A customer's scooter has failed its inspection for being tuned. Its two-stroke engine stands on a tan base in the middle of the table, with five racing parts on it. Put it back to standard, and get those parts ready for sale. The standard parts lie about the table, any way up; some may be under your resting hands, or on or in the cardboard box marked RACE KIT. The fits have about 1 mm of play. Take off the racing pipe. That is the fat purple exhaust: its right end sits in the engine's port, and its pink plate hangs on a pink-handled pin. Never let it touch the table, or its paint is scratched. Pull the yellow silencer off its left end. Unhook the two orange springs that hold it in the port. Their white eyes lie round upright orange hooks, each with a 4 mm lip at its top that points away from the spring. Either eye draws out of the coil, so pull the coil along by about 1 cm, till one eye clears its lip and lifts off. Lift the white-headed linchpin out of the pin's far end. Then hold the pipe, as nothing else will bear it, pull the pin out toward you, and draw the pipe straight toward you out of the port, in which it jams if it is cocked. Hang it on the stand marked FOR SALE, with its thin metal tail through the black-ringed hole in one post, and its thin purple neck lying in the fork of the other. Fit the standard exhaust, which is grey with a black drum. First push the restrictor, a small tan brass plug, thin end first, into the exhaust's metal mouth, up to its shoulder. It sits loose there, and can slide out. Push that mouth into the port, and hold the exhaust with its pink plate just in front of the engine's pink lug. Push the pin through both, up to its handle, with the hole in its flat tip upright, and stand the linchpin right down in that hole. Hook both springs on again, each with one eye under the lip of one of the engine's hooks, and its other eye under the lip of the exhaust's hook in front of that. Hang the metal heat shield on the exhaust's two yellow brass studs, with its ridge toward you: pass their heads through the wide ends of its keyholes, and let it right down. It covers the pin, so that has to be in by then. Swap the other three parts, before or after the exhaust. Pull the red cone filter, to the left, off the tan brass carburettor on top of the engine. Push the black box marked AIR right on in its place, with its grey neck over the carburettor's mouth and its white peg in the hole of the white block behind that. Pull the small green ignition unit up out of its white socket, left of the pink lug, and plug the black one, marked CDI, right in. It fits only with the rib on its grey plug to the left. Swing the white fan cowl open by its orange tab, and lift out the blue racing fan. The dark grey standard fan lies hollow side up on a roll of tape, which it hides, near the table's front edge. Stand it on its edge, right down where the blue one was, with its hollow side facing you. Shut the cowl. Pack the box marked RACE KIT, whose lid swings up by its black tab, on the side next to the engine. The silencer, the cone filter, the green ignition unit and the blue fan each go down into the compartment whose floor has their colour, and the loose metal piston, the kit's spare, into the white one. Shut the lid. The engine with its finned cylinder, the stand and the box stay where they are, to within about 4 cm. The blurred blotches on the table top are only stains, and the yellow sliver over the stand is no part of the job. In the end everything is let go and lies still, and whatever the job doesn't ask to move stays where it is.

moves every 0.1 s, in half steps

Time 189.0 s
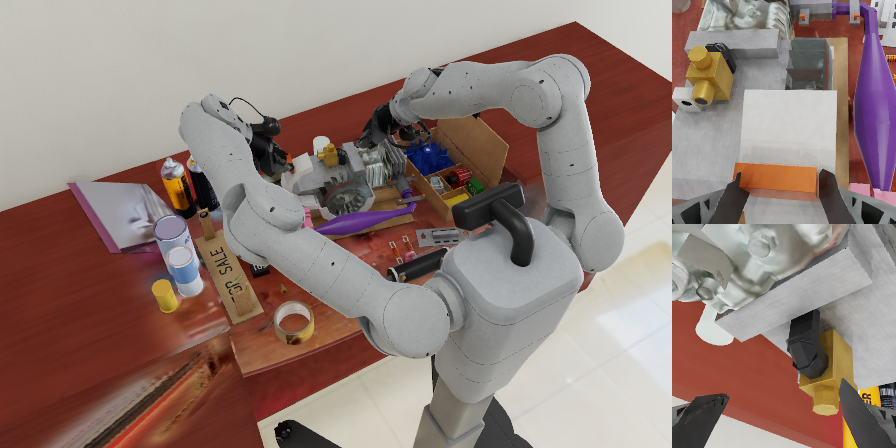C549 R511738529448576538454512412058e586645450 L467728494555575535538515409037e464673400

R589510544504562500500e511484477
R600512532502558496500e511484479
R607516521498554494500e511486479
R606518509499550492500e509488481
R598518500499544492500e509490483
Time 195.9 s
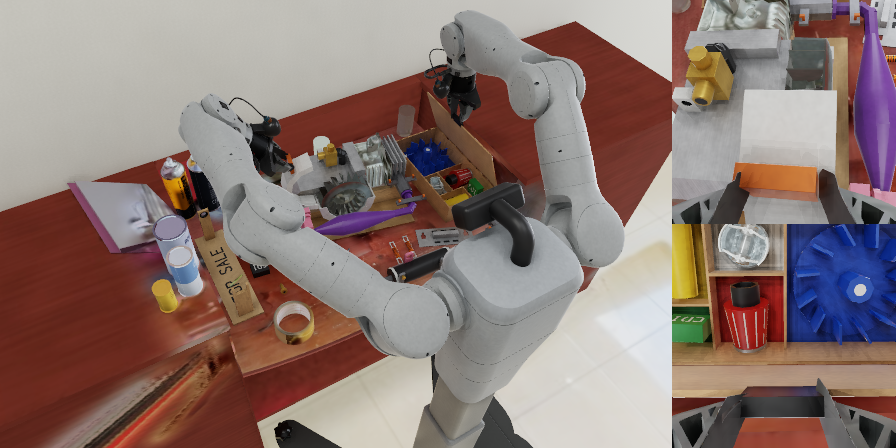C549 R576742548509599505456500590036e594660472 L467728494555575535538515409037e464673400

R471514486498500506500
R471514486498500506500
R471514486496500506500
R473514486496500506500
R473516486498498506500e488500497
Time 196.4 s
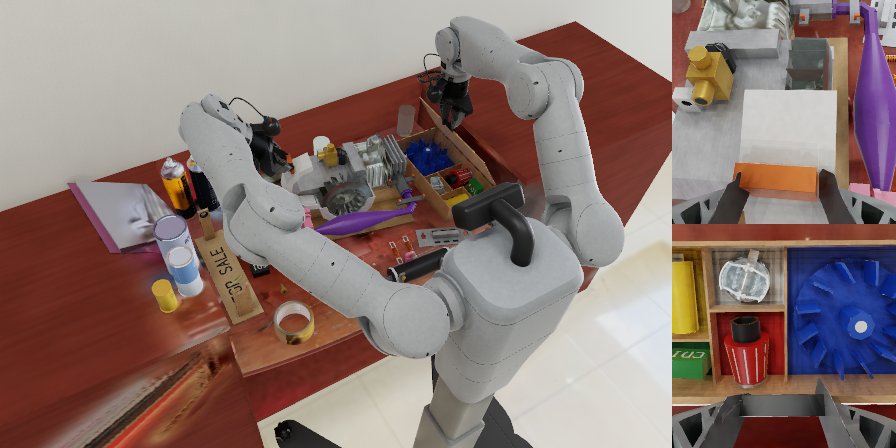C549 R570745545504600502457500590036e593660472 L467728494555575535538515409037e464673400

R473518486498498506500e486500497
R475518486498500504500
R477518489498500506500
R477520489496500506500
R477522489496500506500
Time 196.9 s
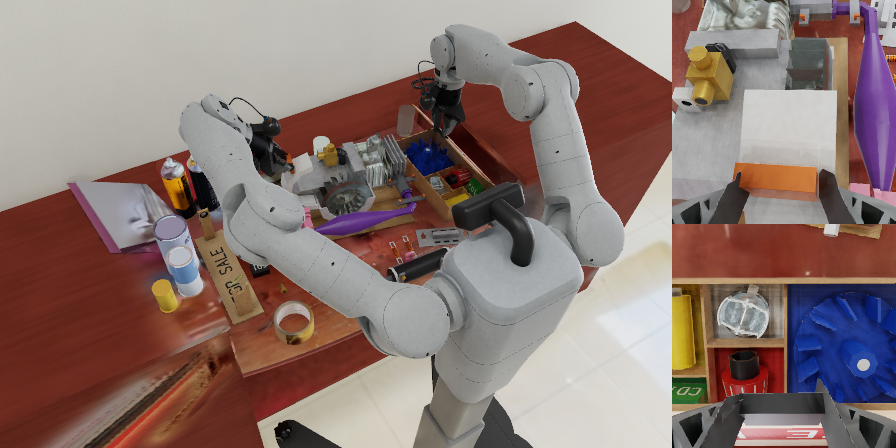C549 R564750542500600500456500590036e592661472 L467728494555575535538515409037e464673400

R477522489498500506500
R479522489498500506500
R479522489498500506500
R479524489498500506500
R481526489496500506500
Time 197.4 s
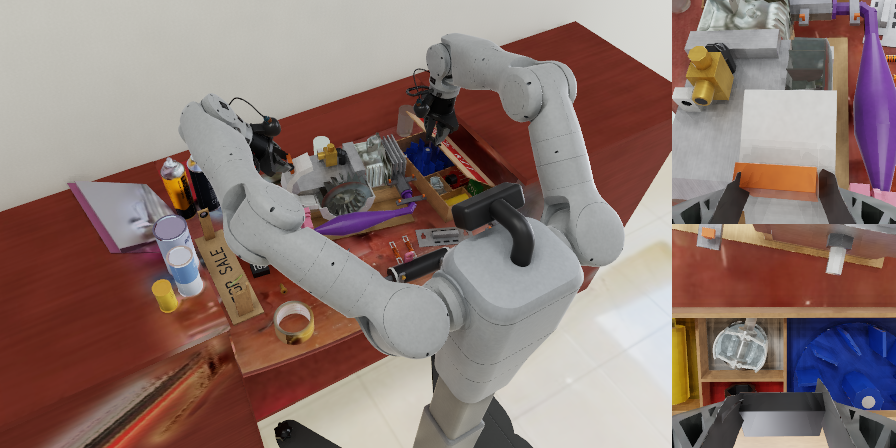C549 R559755540495600498456499590036e591662473 L467728494555575535538515409037e464673400

R483526491496500506500
R483526491496500506500
R485526491498500506500
R485528491498500506500
R487528491498500506500
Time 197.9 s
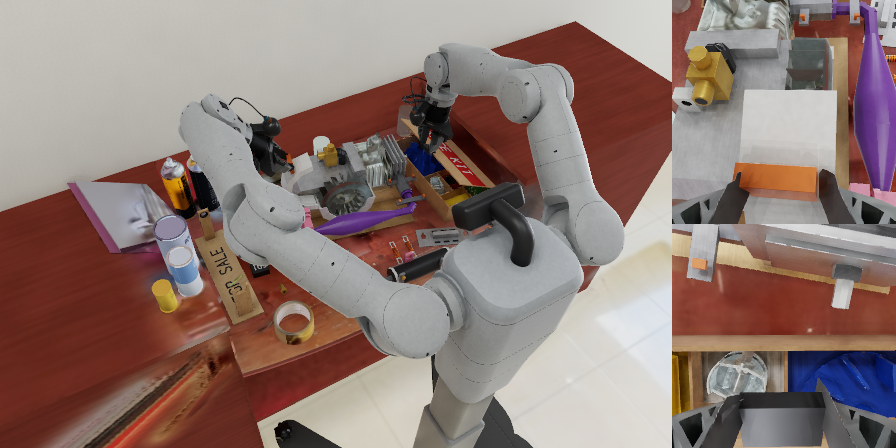C549 R555761538490599496456499590036e591665474 L467728494555575535538515409037e464673400

R486530493496500506500
R488528493496500506500
R488528493498500506500
R490528493498500506500
R492530494496500506500
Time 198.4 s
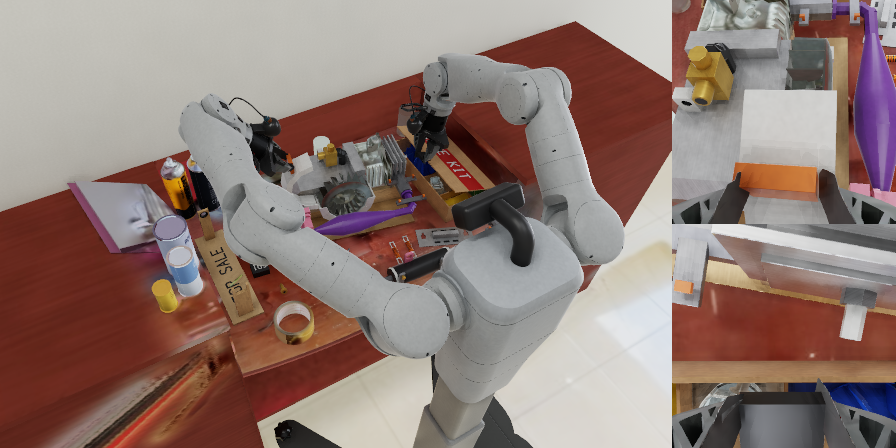C549 R553768537485599493456499590036e591668476 L467728494555575535538515409037e464673400

R492532494496500506500
R492532496
R494530496498500504500
R496530496496500506500
R496530496496500506500
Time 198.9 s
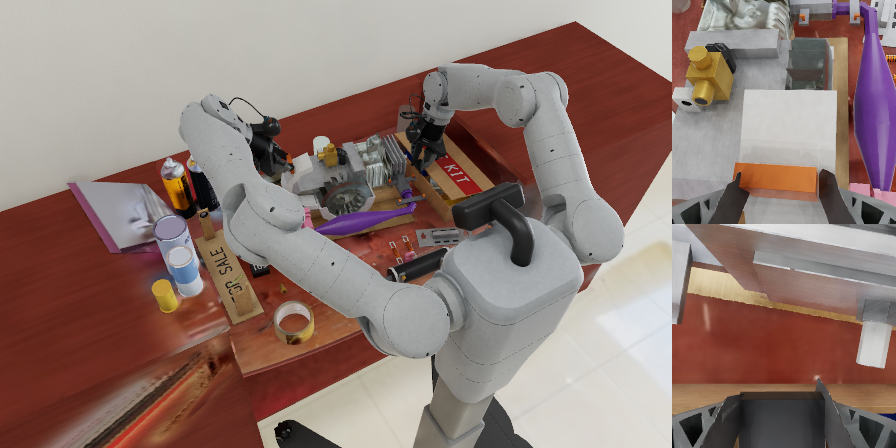C549 R551775536480598491456500590036e592672479 L467728494555575535538515409037e464673400

R496532496498500506500
R498520498
R500518498
R500520498498500504500
R500518498
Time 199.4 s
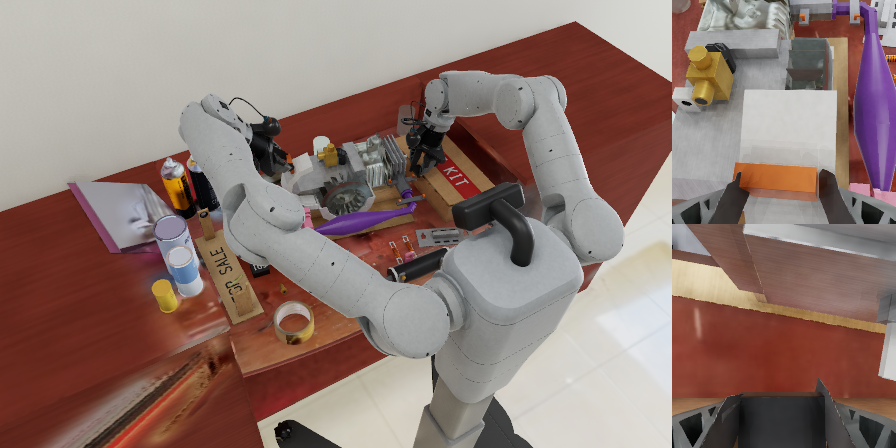C549 R550780536477597490456499590036e593675481 L467728494555575535538515409037e464673400

R502514498
R500508498498500500516
R500504498498500500516
R500500500500500500510
hold
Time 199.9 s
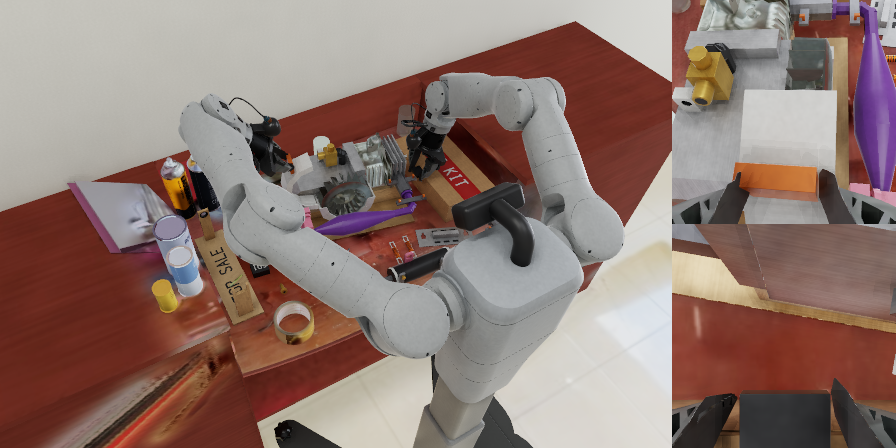C549 R550781535477597489456500590051e593675481 L467728494555575535538515409037e464673400

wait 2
R508460504
R517422509
R511438513
R505478508
hold
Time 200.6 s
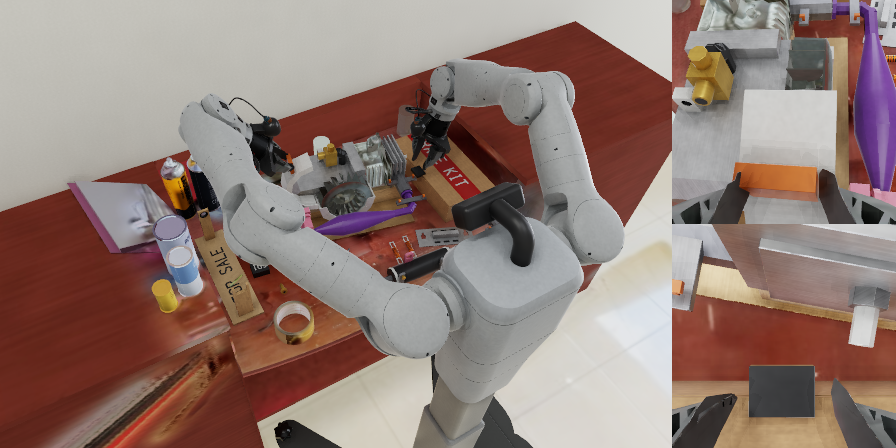C549 R552771537477597489456500590051e595671479 L467728494555575535538515409037e464673400

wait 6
L508498502
L516494505498500504500
L526492508498500506500
L532492508500500506500
L532492508500500506500
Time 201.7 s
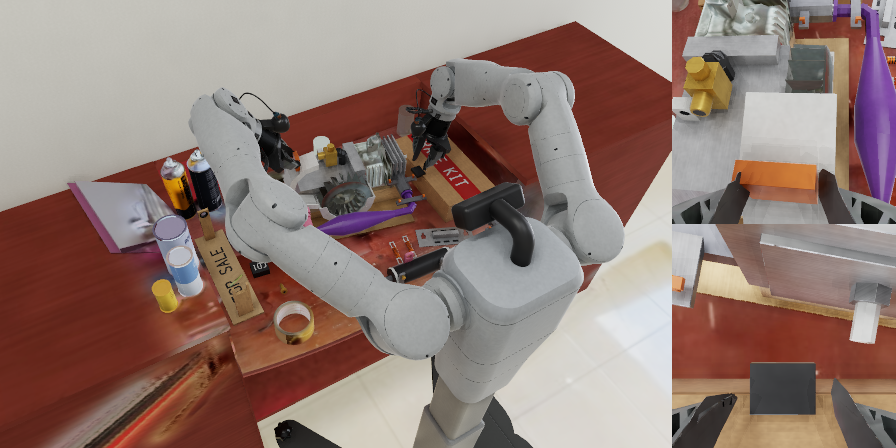C549 R552771537477597489456500590051e595671479 L472727495552578535538515409037e465670399

L524492507
L526494508498502506500
L530496508498500506500
L533496510498500508500
L529498510498500508500
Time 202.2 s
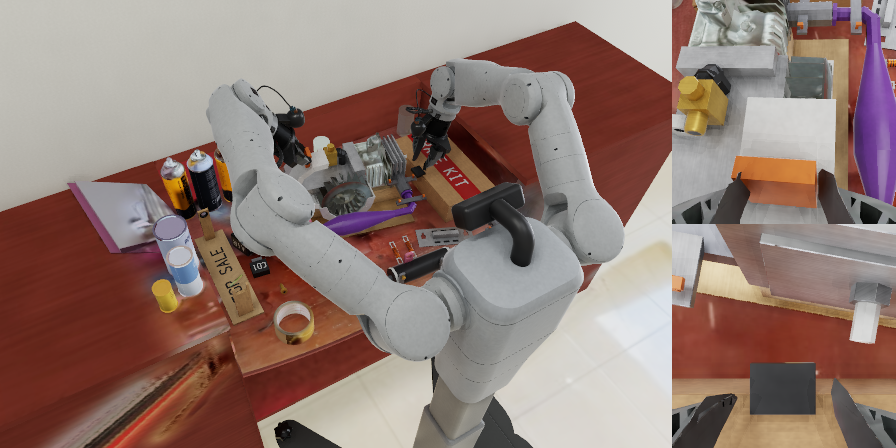C549 R552771537477597489456500590051e595671479 L478726497548581533537515408036e468667400

L529498510498500506500
L524498507500500504500
L524498507500502506500
L526500508498502506500
L531502510498502506500
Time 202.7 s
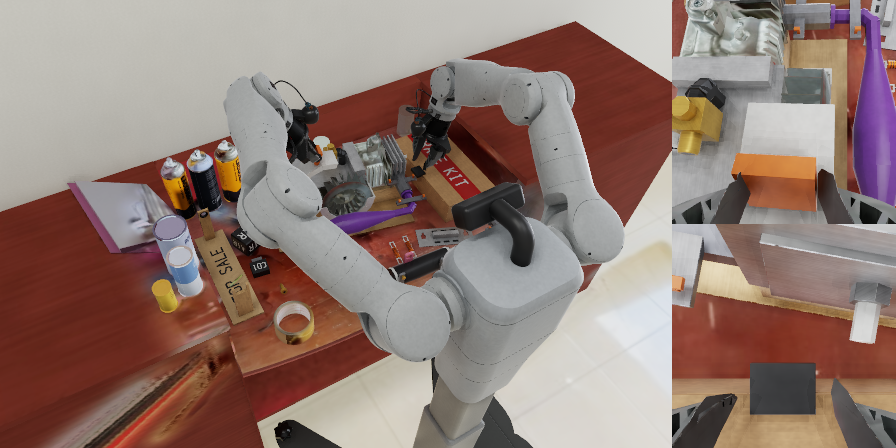C549 R552771537477597489456500590051e595671479 L484726499545584531536516408036e471664401

L531502510498500506500
L531502510496500508500e523482513
L524502507498500506500e521486511
L524502507498502504500
L524504507496502504500
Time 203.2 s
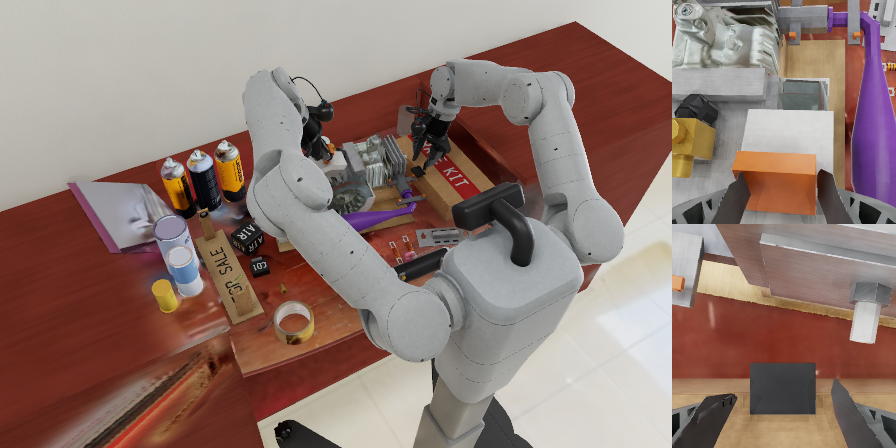C549 R552771537477597489456500590051e595671479 L490727501540587529534515407036e475661404

L530508508496502506500
L531508510496502506500
L531508510496500506500
L524504507
L522506507498502504500
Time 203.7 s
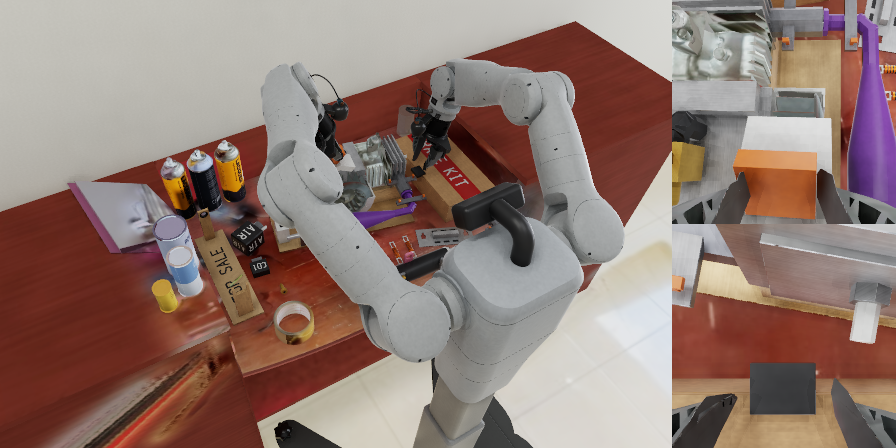C549 R552771537477597489456500590051e595671479 L496729502537590525533513407035e479660408

L526510508496502506500
L530512508496502506500
L530512508496502506500
L530512508496502506500
L524510507
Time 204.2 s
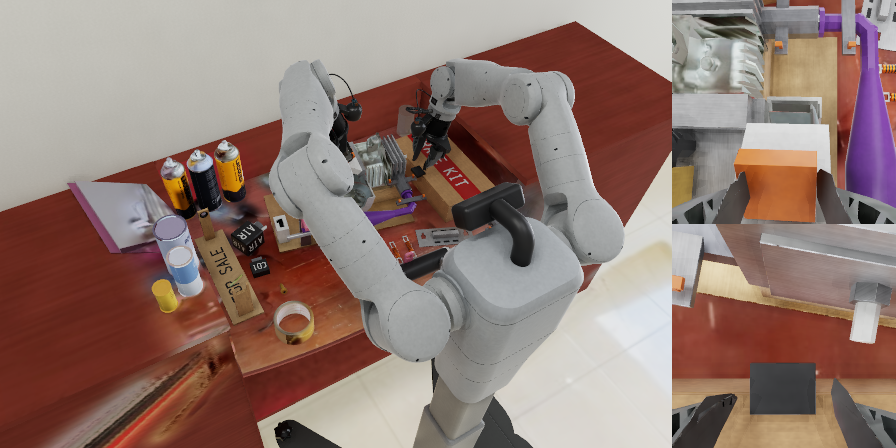C549 R552771537477597489456500590051e595671479 L502732504532592521531511406035e484659412

L524510507498502504500
L526514508496500504500
L528518508496502506500
L528518508496502506500
L526516508496502506500
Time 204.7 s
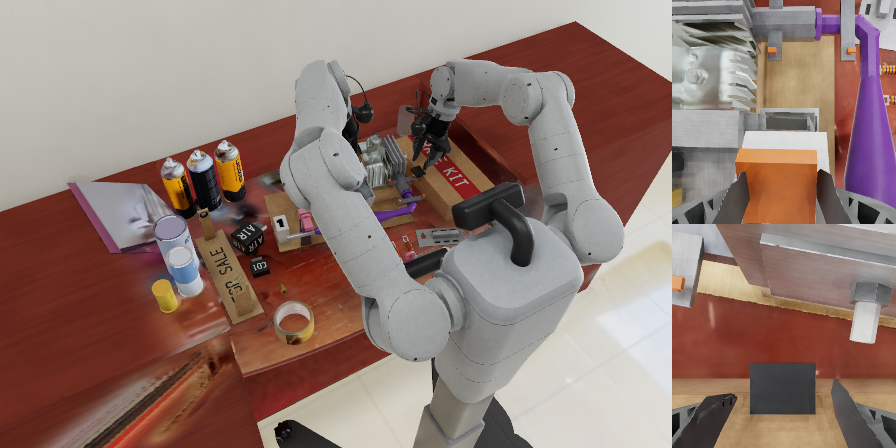C549 R552771537477597489456500590051e595671479 L507736505527594518530509405035e488660416

L522512505
L520514505498500504500
L522518505496500504500
L526522508496502504500
L524522507496502504500
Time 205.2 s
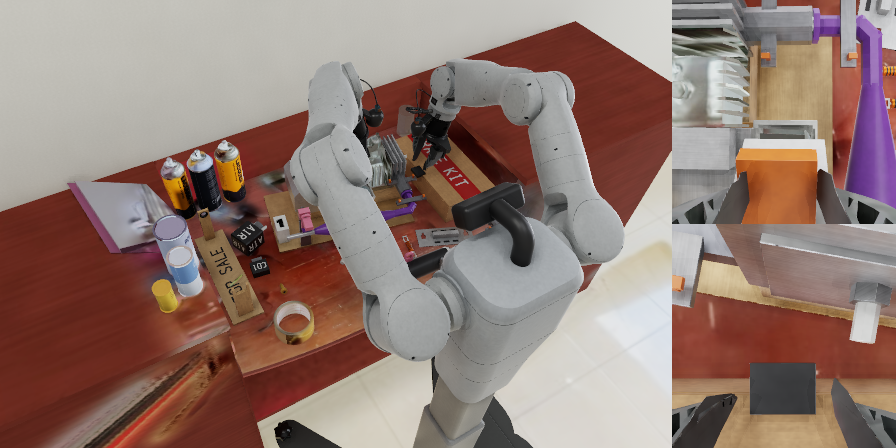C549 R552771537477597489456500590051e595671479 L512741507524596514529507405035e492661420

L524522505496500506500
L520516505
L518518505496502504500
L518522505496502504500
L520526505496502506500
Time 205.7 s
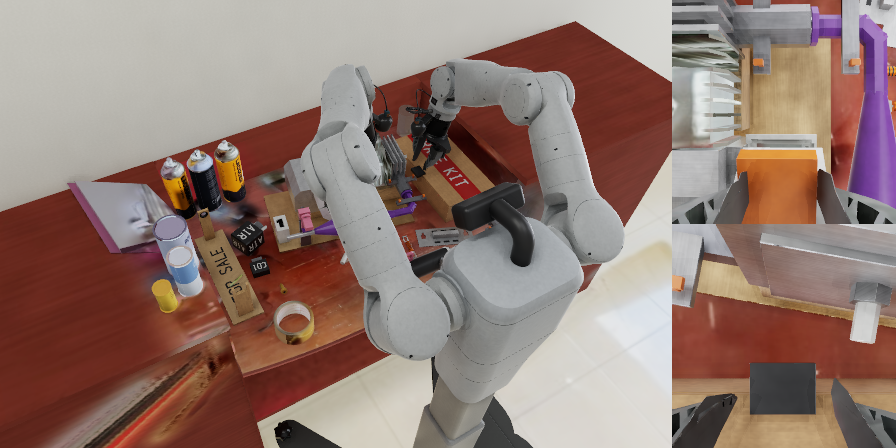C549 R552771537477597489456500590051e595671479 L515745508520597511528505404034e495663424

L520524505496500506500
L518526505496500506500
L516520503
L514520503496500504500
L514524503494500504500
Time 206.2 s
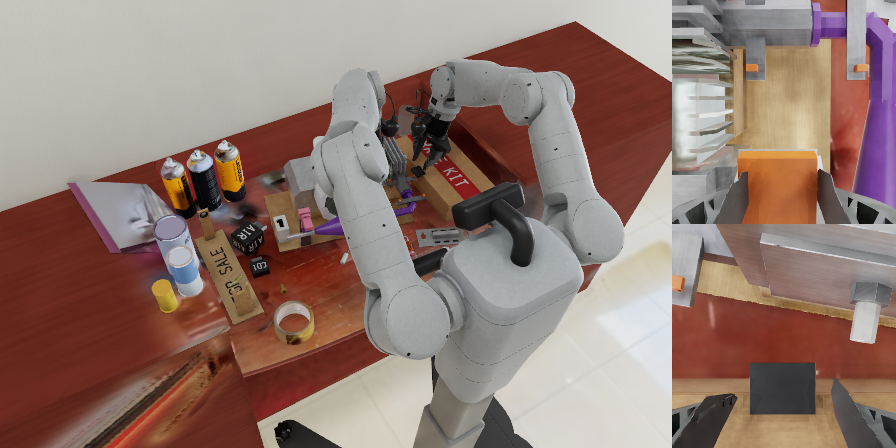C549 R552771537477597489456500590051e595671479 L518751509515599507528503404034e500666428

L516528505494502504500
L512520503498502504504
L510520503498500504500
L510524503496500504500
L510520503
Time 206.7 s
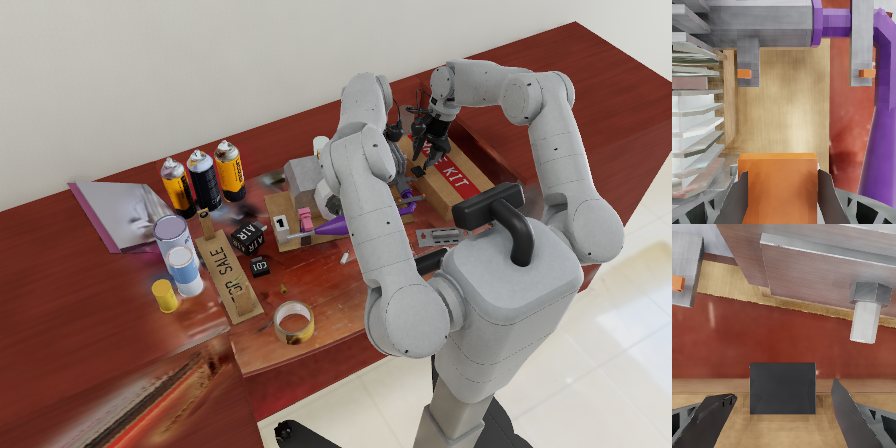C549 R552771537477597489456500590051e595671479 L520756509511599504528501404034e503669431

L508518502
L506518500
L504516500
L504514502500500500517
L504512502500500500517
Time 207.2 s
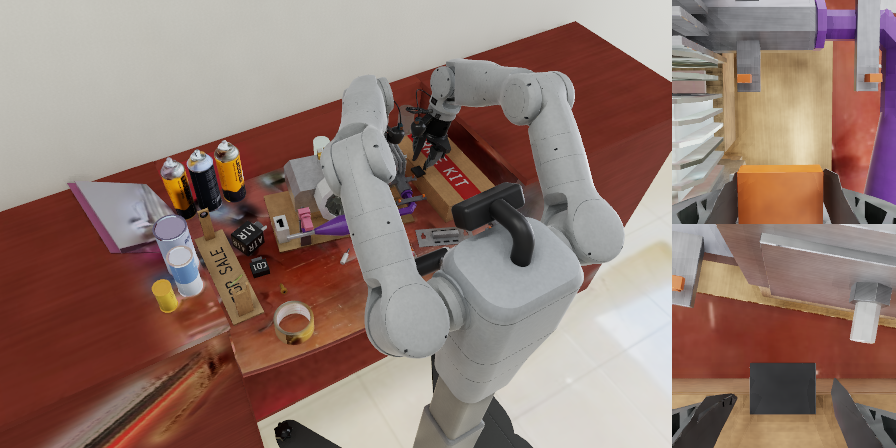C549 R552771537477597489456500590051e595671479 L521758509511599504528501404039e503670432

L502506498500500500511
hold
hold
hold
hold
L498458498
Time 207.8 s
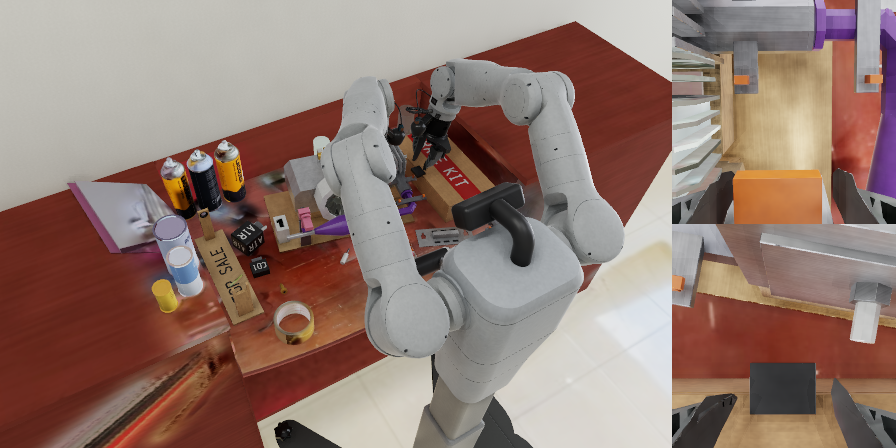C549 R552771537477597489456500590051e595671479 L521758509511599503527500404050e503669431

L494420498
L480414501502496500523
L470434498504494500523
L449432489502488500513
L431418482500482500500
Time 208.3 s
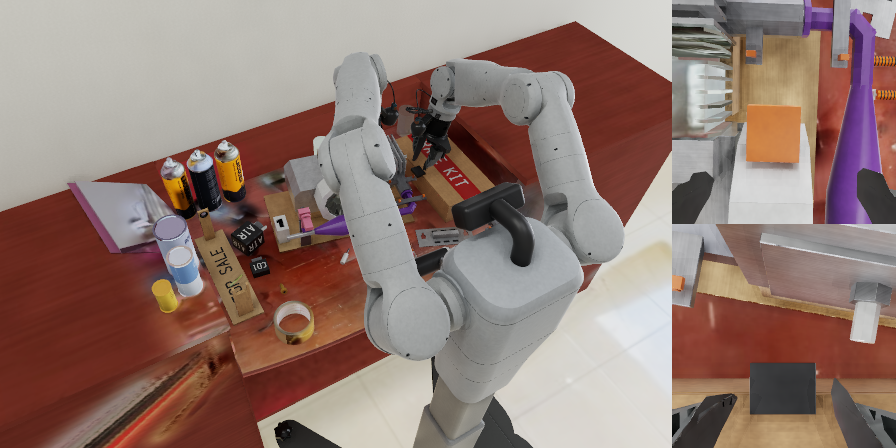C549 R552771537477597489456500590051e595671479 L514740506512599504533500406072e502663427

L450444493502486500500
L480478501
hold
hold
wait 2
L468514504502494498500e484508501
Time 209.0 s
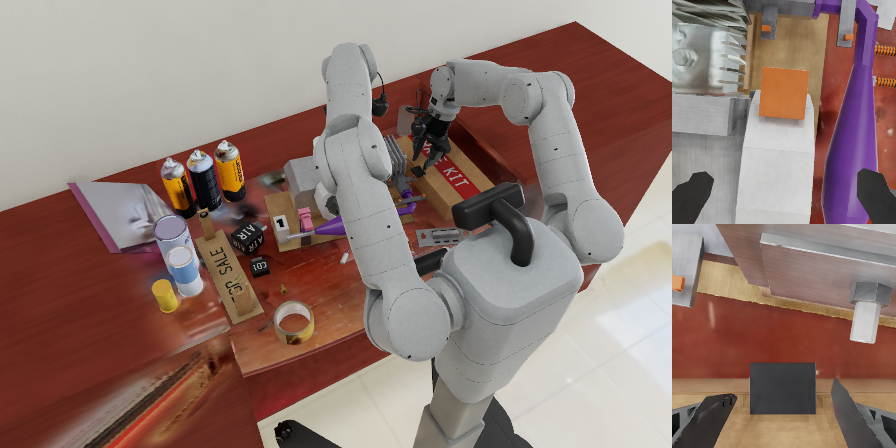C549 R552771537477597489456500590051e595671479 L509735506511599506538501407072e499662424

L383554509504478492500e446532499
L278612492503458488500e404564496
L202666451501444490500e379590484
L307618452498462494500e423562487
L319624419496464498500e429562478
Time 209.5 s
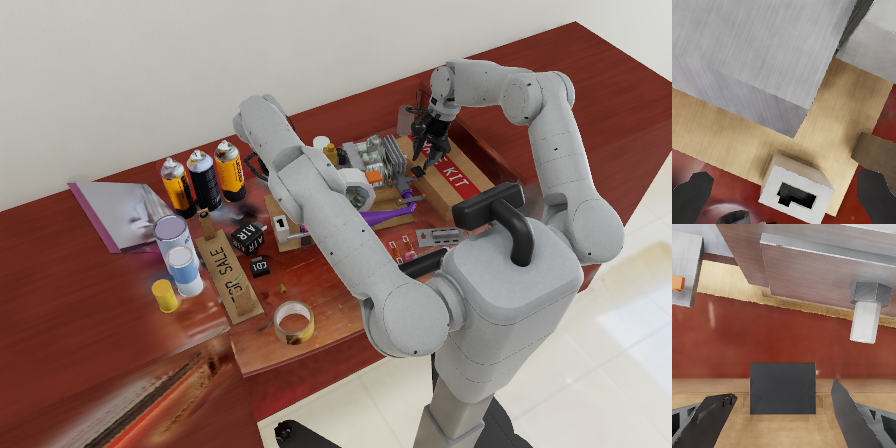C549 R552771537477597489456500590051e595671479 L460760501515598514565501424072e480675421

L308630402500464502500e430568470
L352604405492470501500e445552475
L431558442494486500500e475530488
L473520484e492512496
L483514485
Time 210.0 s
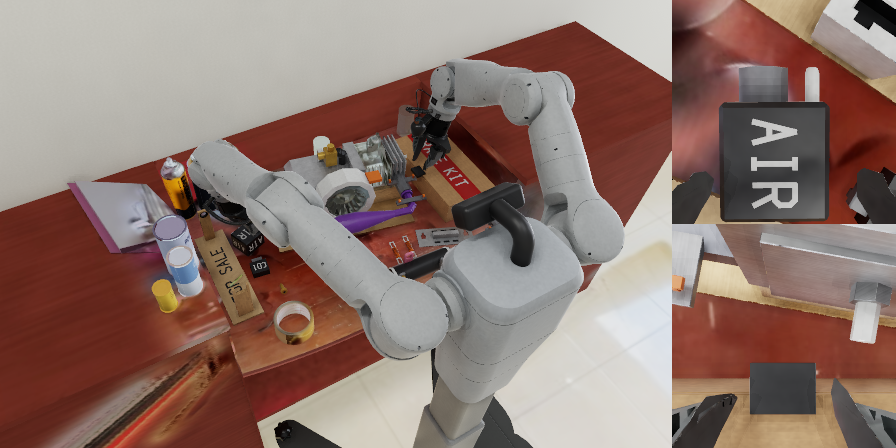C549 R552771537477597489456500590051e595671479 L435778486511598514577500436072e471684417

hold
hold
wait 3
L502512502
L502524504
L502534502
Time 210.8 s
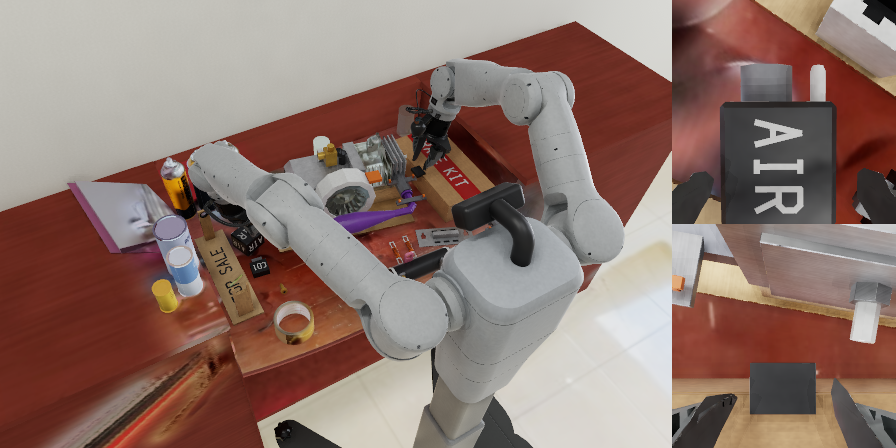C549 R552771537477597489456500590051e595671479 L434780486511598514577500436072e471686418

L504534504
L504522502
L504522504
L504526506
L506530504
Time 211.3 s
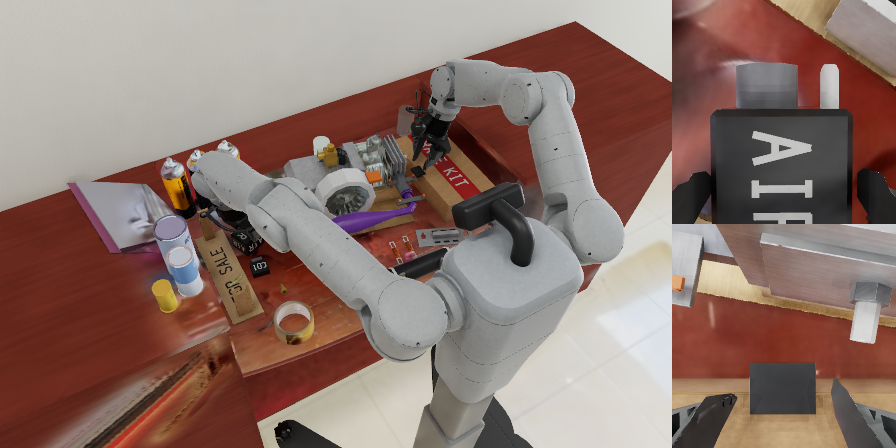C549 R552771537477597489456500590051e595671479 L435787487511598514577500436072e471690419

L506520502
L504512502
L502506502500500502460
L502502502500500502460
L504502500500500500460
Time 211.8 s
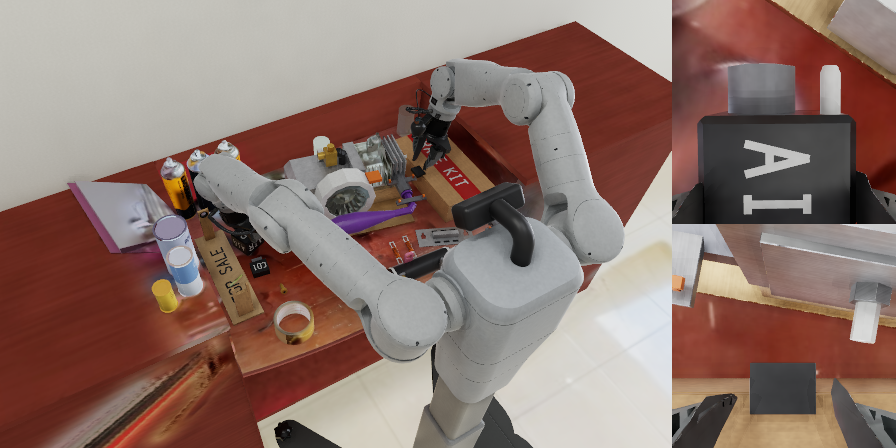C549 R552771537477597489456500590051e595671479 L435789487510598514577501436060e471691420

L502502498500500500460
L500502498500500500460
L500478498
L500454498
L498442502
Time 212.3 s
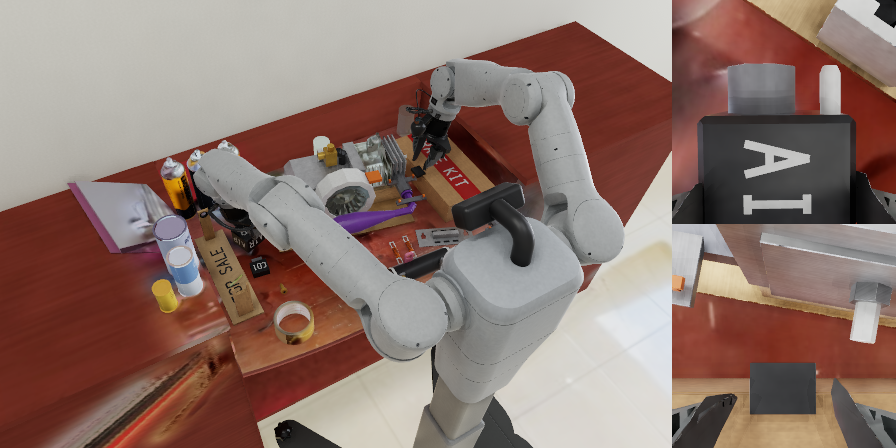C549 R552771537477597489456500590051e595671479 L436784487511598514577501436060e471688419

L496444502
L498426498
L496404498
L494432502
L494474504
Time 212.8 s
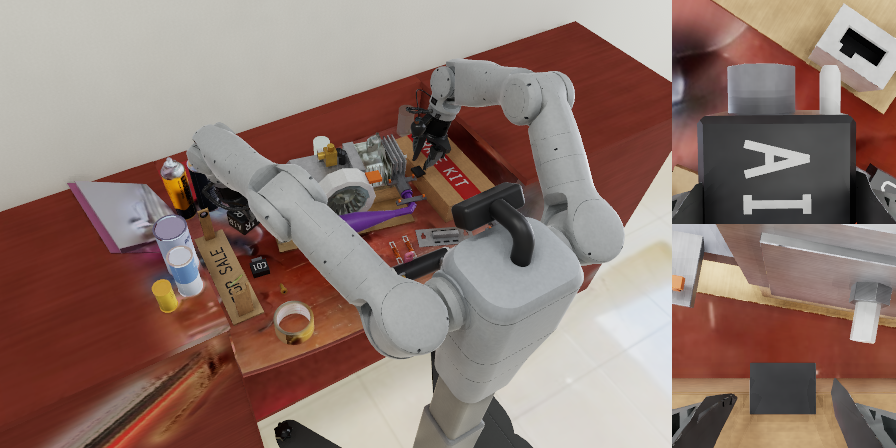C549 R552771537477597489456500590051e595671479 L436767487510598514577501436060e473678416

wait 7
L502496502502502500490e500496498
L505486508506514504490e500484492
L515468521511530511490e503468482
L532446538521544515490e506450472
L553424553529556518490e508438462
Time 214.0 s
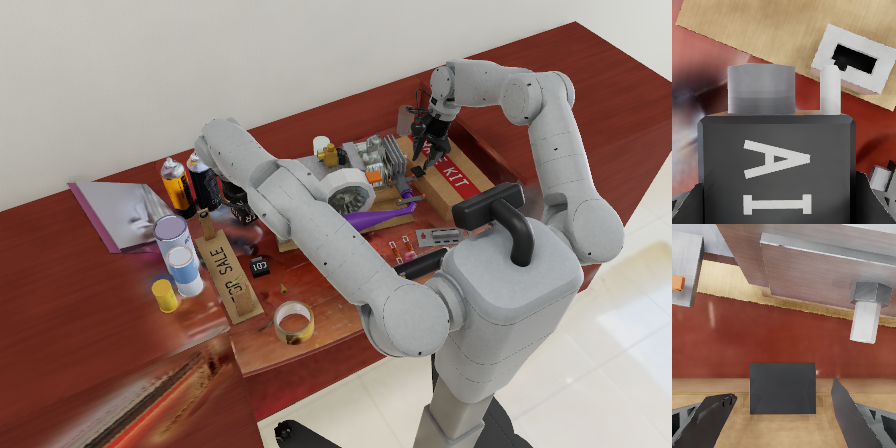C549 R552771537477597489456500590051e595671479 L439761492505597522558515420060e473672413

L580402561533568520490e511432453
L614382565539580520490e513428445
L649366559543588521490e518428435
L676358541543592521490e520430429
L700360512541596519490e523436427
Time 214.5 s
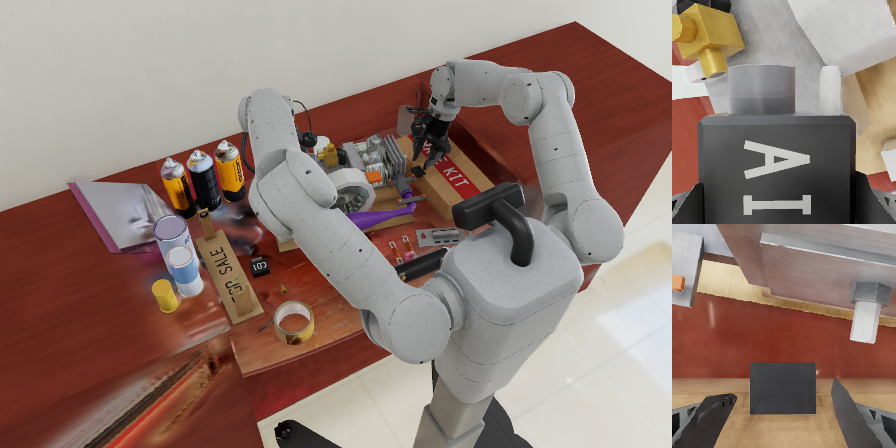C549 R552771537477597489456500590051e595671479 L473732505515587547483549415060e477656399

L708372481537596518490e523444425
L697392450531590518490e523454427
L677416429525580518490e520462433
L643440423517566517490e518472441
L602462432511550513490e515480457
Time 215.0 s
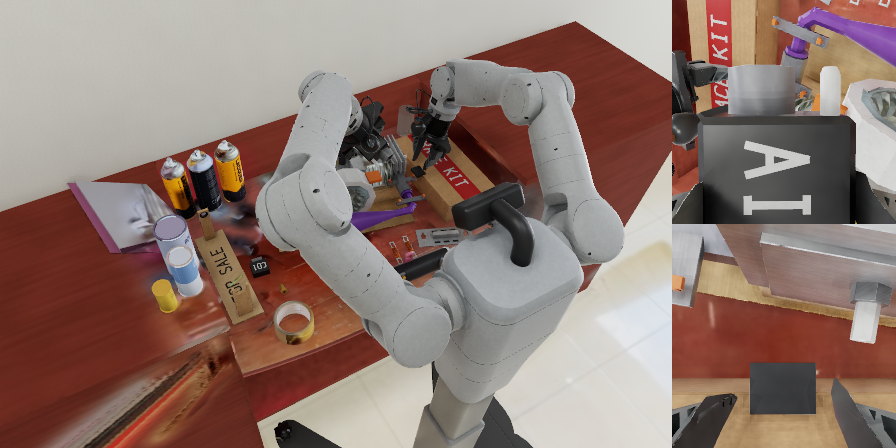C549 R552771537477597489456500590051e595671479 L517712491537581546427556460060e482646384

L561478456507530508490e508490472
L523492481504512504490e503496486
L508496495
L502498498
L502498498
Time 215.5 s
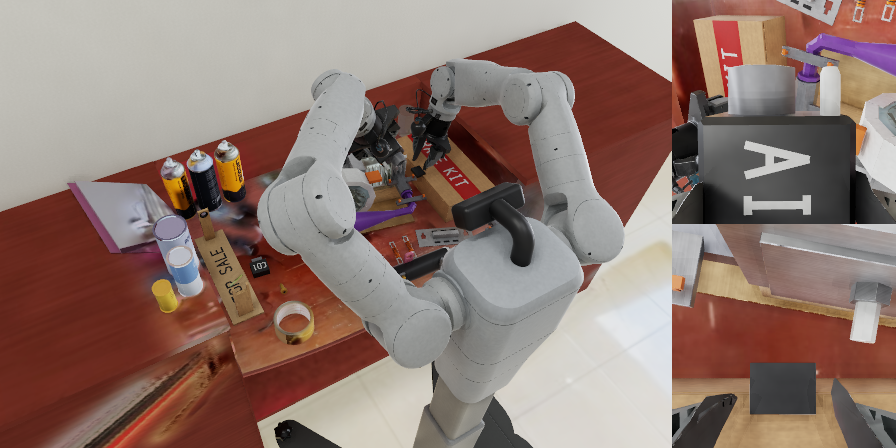C549 R552771537477597489456500590051e597670479 L521710487538581545422554469060e483645381

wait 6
R487468477491494511500e522488497
R462392428478478537500e569460488
R448322395476460557500e608442475
R459334411487464551500e594452472
R483416457496482526500e545478485
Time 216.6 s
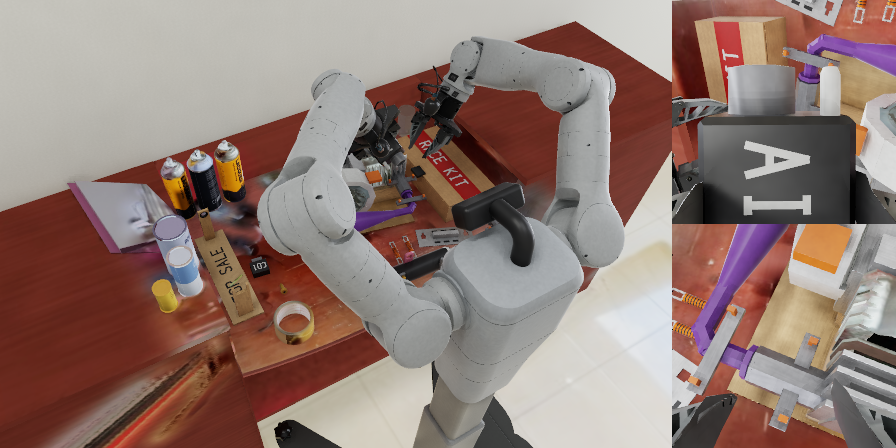C549 R546744519454583468438495578051e612663476 L522710487539581545422554469060e483645381

R495480488500496506500
R498500496
hold
hold
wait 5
R483498481491494511500e505512508
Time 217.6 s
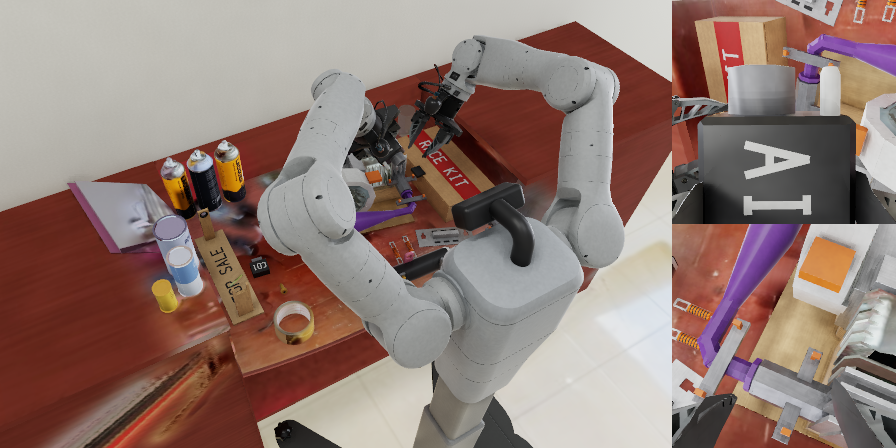C549 R545742517452581466437494577051e614664476 L522710487539581545422554469060e483645381

R444486436475486541500e525536524
R412460394459478574500e550566535
R413418386452478595500e566586538
R441382412458486602500e570590528
R477380450468496588500e565578516
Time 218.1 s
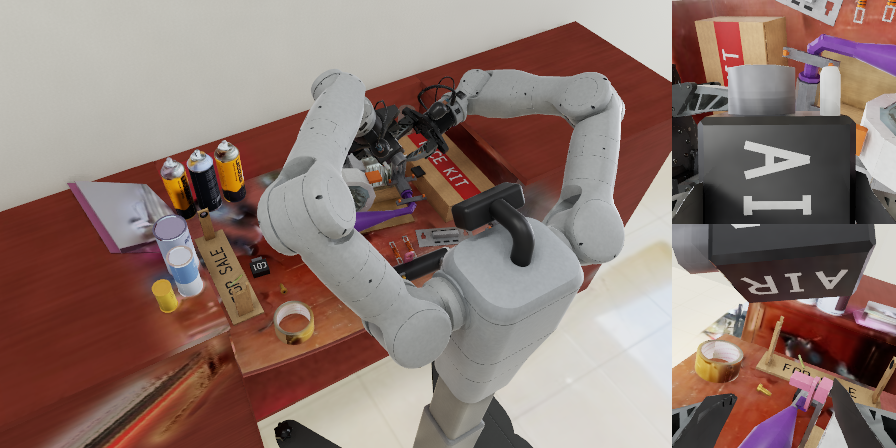C549 R528722496422517440438471573051e626678482 L522710487539581545422554469060e483645381

R499416480480500557500e544550507
R502466494493500524500e518522501
R500494498
hold
hold
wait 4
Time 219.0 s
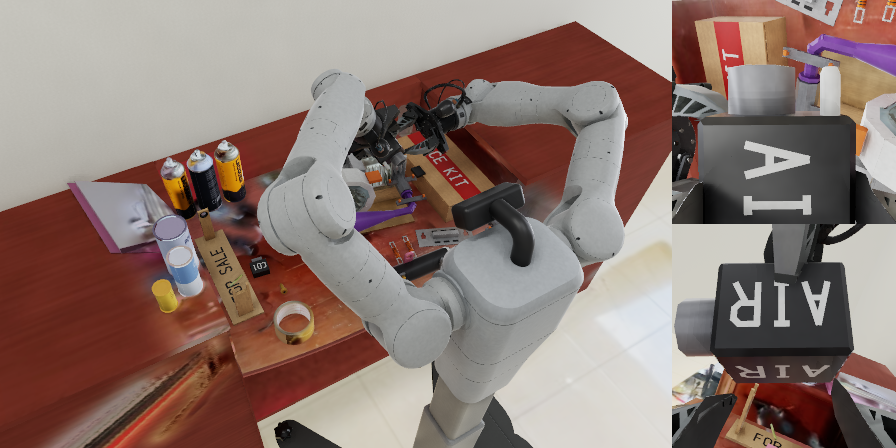C549 R528715495420500440444465575051e631684483 L522710487539581545422554469060e483645381

R500500500500500500527
R500500500500500500527
R500500500500500500515
hold
hold
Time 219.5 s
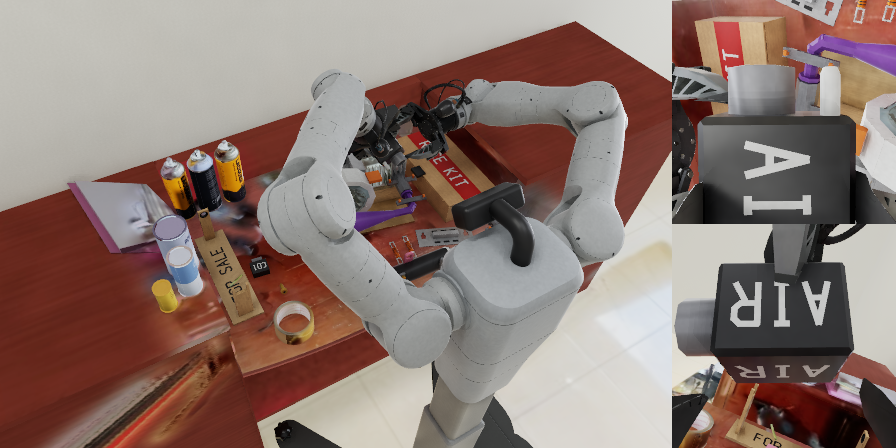C549 R528715495420500440444465575078e631684483 L522710487539581545422554469060e483645381

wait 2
R492500494
R485500489
R483500487500500502500
R483500487e508514502
R485502487e510518503
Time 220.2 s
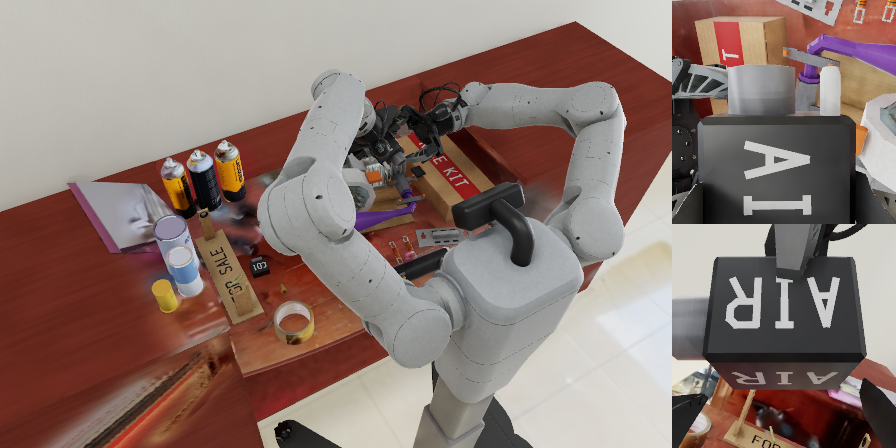C549 R524715492420499440444464575078e630685483 L522710487539581545422554469060e483645381

R487496491
R489498491500500502500
R488500493
R491502491
R491502491e508514500
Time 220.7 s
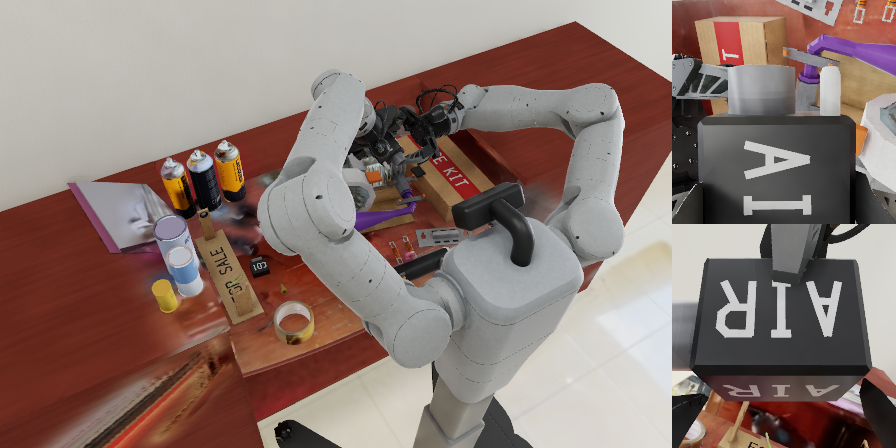C549 R522715490420499440445463575078e630686484 L522710487539581545422554469060e483645381

R490500493e510516501
R492496496
R492498496
R494500496
R494500496
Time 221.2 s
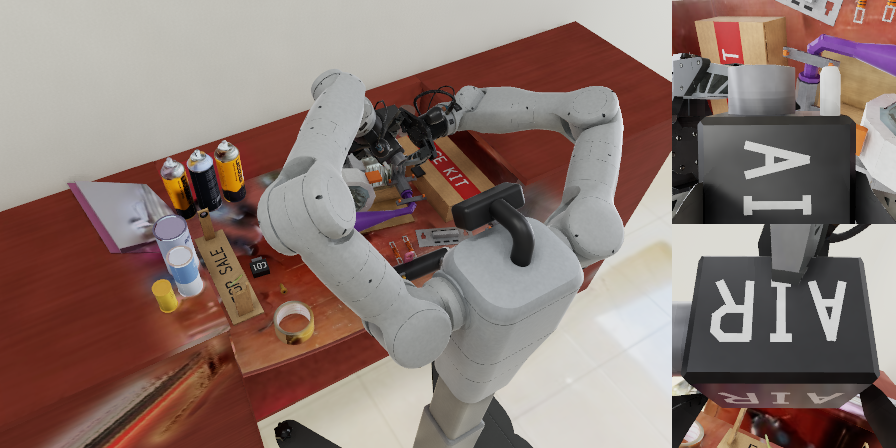C549 R520715490420498440445463575078e631688484 L522710487539581545422554469060e483645381

R492500494
R492500494
R494500494e504508500
R494500496e506508500
R494498498
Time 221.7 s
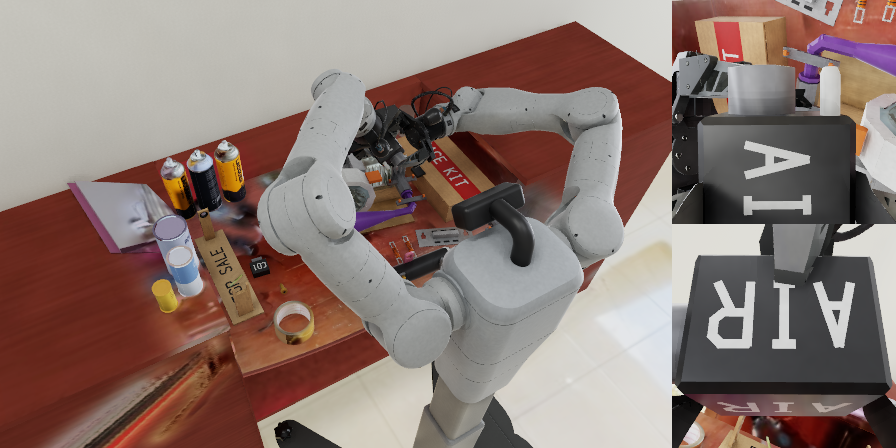C549 R519715488420498440445463575078e631689484 L522710487539581545422554469060e483645381

R494500498
R494500496
R494500496
R494500494
R494500496
